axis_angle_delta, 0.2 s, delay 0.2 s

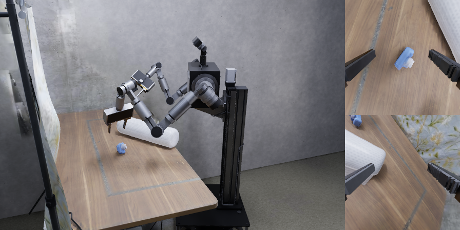R 574 -146 249, 62 57 -54, 78 -34 53, 85. L 594 292 163, 21 -45 -87, -83 -55 8, 86. Base. Head 0 46. Camera 256 1909 841, 1 -94 -34, -100 -1 0

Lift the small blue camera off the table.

right position: -0.5 2.3 0.1; rotation: -0.12 -0.65 0.75 11.0; gripper: 8.5
left position: -0.2 0.4 -1.0; rotation: 0.04 0.28 -0.96 5.8; gripper: 8.5
base: 0.0 0.0 0.0
